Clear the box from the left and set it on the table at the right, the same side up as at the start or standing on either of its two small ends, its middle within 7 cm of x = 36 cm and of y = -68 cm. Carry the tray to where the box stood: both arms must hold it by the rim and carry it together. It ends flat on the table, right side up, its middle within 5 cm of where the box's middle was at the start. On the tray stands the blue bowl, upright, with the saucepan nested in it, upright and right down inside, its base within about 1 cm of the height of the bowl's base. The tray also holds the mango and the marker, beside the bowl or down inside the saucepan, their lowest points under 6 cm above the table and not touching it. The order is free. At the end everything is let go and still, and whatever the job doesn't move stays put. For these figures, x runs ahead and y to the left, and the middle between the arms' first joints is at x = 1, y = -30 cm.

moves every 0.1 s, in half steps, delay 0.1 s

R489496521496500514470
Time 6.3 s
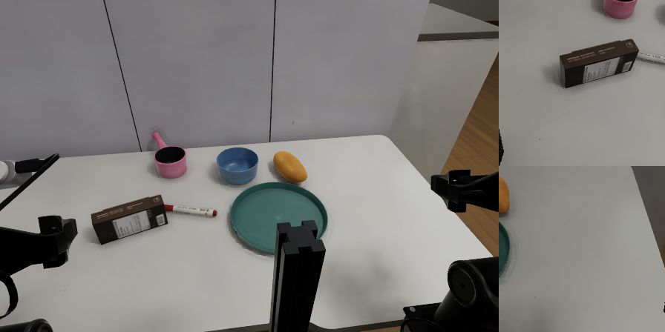C537 R581576343494552585600499508100 L430578319495556583599492511100

R478492541490500525470
R462488561486502536484
R453486570484504540500
R443484568484504540500
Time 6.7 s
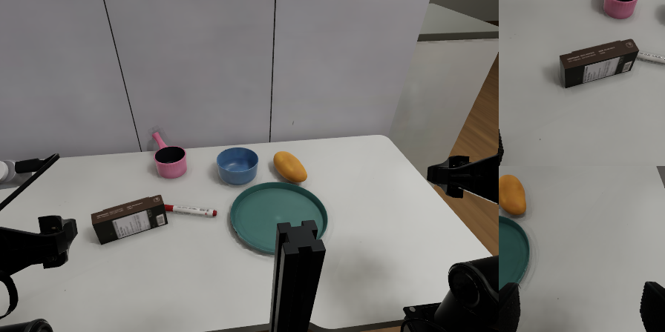C537 R576577349486558580599514507070 L430578319495556583599492511100

R435484565484502538500
R426488558484500536500
R421490553482500536500
R416494546481500531500
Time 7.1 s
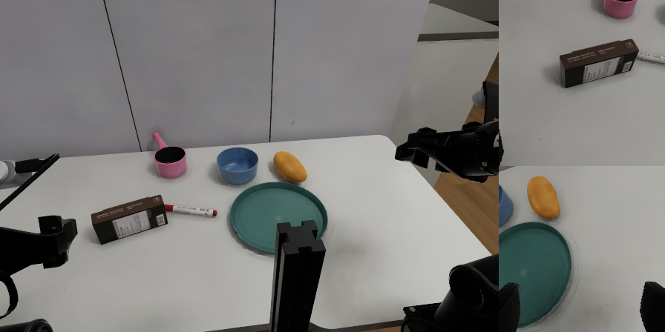C537 R566577358474564573594534504070 L430578319495556583599492511100

R417496542481502530500
R417500538482504526500
R418502536482502524500
R412506531481502521500
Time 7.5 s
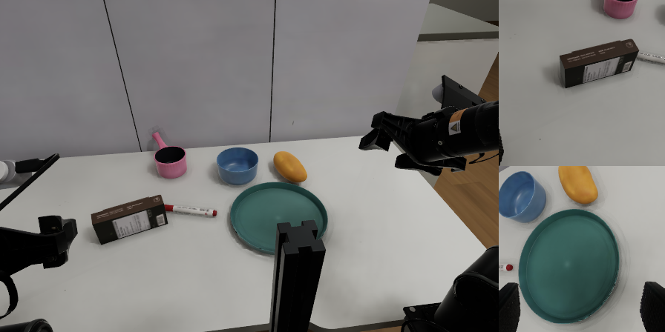C537 R553578363464568564587549497070 L430578319495556583599492511100

R413506529479502521500
R410510523477502521500
R410512521477502519500
R408514516477502519500
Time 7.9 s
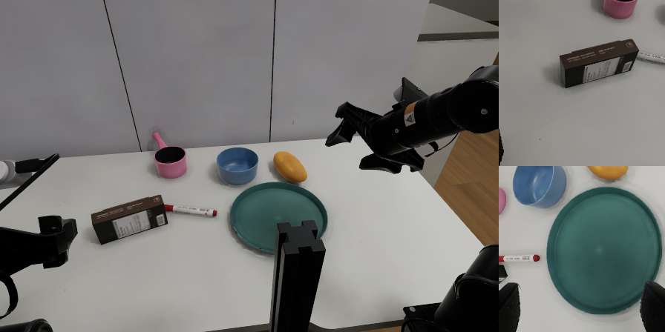C537 R539581367458573555582556487070 L430578319495556583599492511100

R411516515477504519500
R411518513475504518500
R409522512473504516500
R409522510474506514500
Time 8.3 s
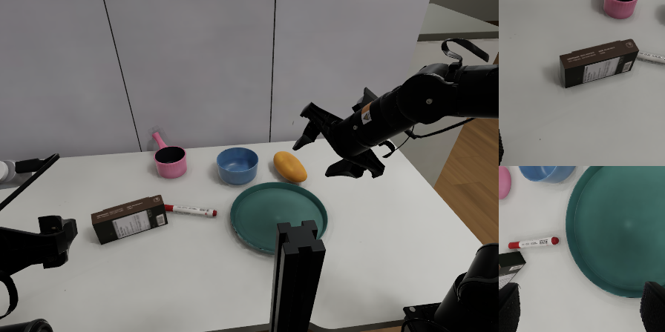C537 R526586369454577544577559476070 L430578319495556583599492511100

R409524510474506514500
R411526511474508512500
R412526509474508512500
R414528509472510512500
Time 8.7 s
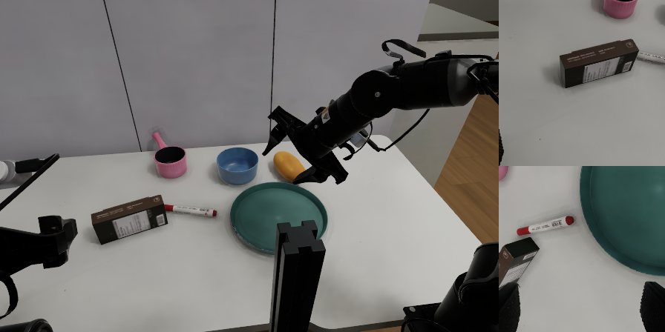C537 R512591370451581532572559463070 L430578319495556583599492511100

R414530509472510512500
R414532509470510510500
R414532509470512510500
R416534507471512508500
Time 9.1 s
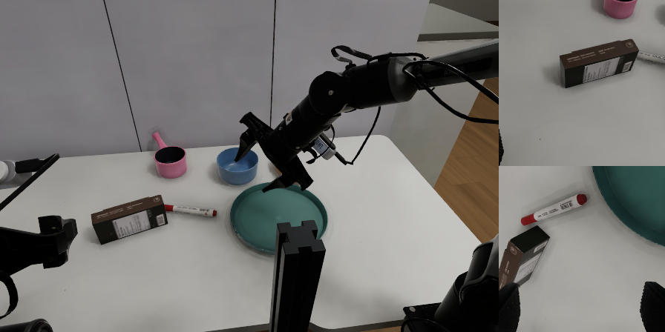C537 R498597371448583522566555449070 L430578319495556583599492511100

R418536506469512505500
R420536506467510505500
R420536506465510505500
R420534508465512505500
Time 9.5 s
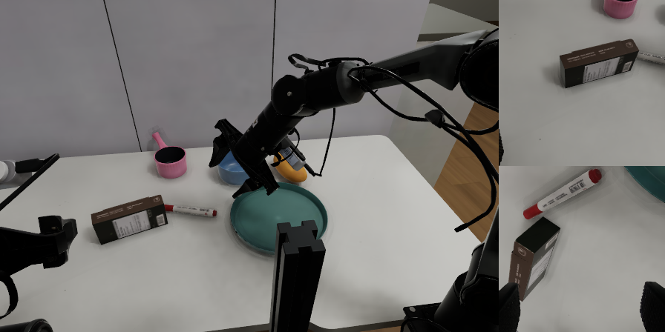C537 R485603373447584512560547436070 L430578319495556583599492511100

R420532510463512504500
R421530512463512506500
R421528512463510506500
R423526516465512507500
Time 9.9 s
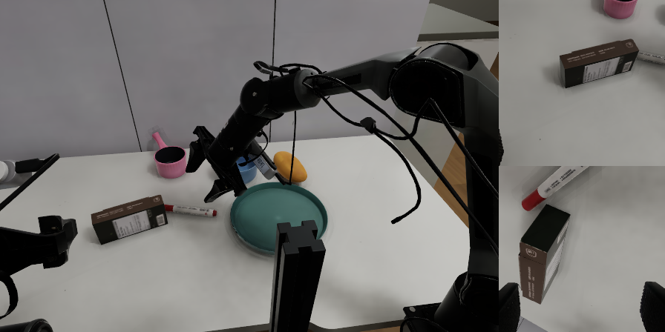C537 R471608376444583499554535423070 L430578319495556583599492511100

R431524516467510505500
R452518513473508504500
R462514510477508503500
R466512509479506503500
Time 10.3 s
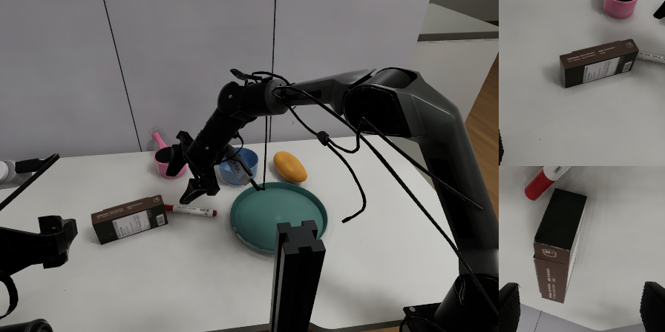C537 R460612378441580490548524416070 L430578319495556583599492511100

R468510509481506503500
R472510508483504504500
R481506505488504502500
R485506506490504500500
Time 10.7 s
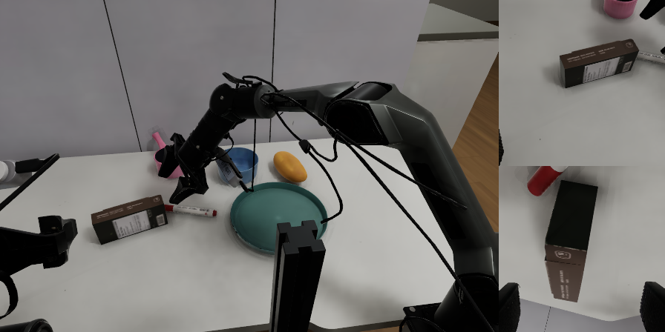C537 R455614380440578485545518412070 L430578319495556583599492511100

R485504506492502501500
R485504506490502500500
R485506504490502500500
R487506504490502500500
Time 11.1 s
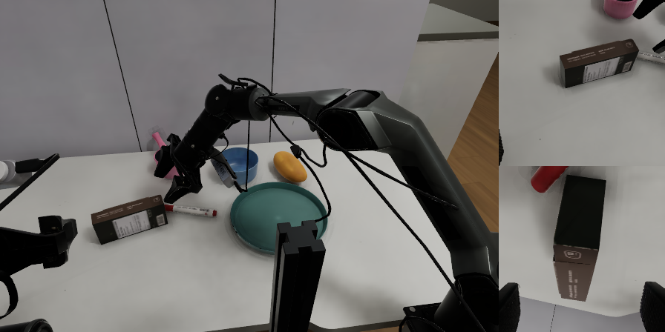C537 R452615381439577483543515411070 L430578319495556583599492511100

R493506503492502501500
R498502502
hold
hold
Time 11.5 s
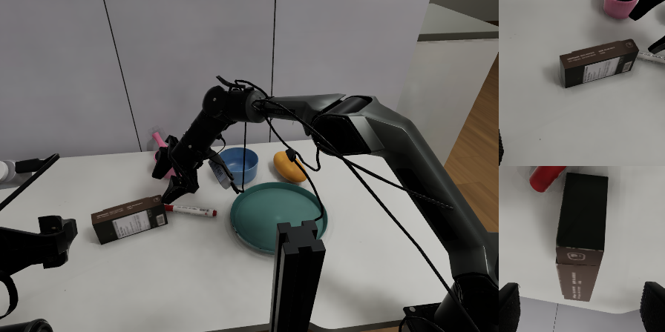C537 R451615382439577481542512410070 L430578319495556583599492511100

hold
hold
hold
hold
